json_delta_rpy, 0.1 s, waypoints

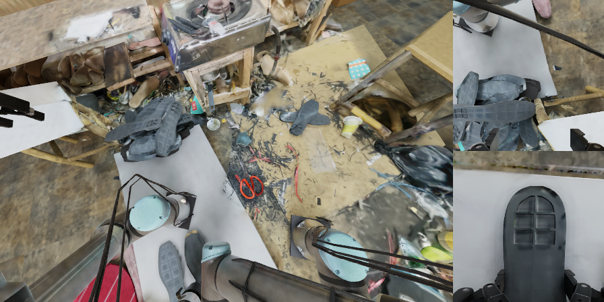R -217 99 81, 4 -3 -100, -66 75 -5, 72. L 190 608 504, 16 6 -98, -34 94 0, 88. Camera 73 -4 802, 33 15 -93, 18 -98 -9

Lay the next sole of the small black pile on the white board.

{"right": {"position": {"x": -2.6, "y": 0.8, "z": -1.9}, "rotation": {"roll": 0.0, "pitch": 0.1, "yaw": 0.1}, "grip": 0.35}, "left": {"position": {"x": -0.2, "y": 0.0, "z": 0.2}, "rotation": {"roll": 0.0, "pitch": -0.1, "yaw": 0.1}}}
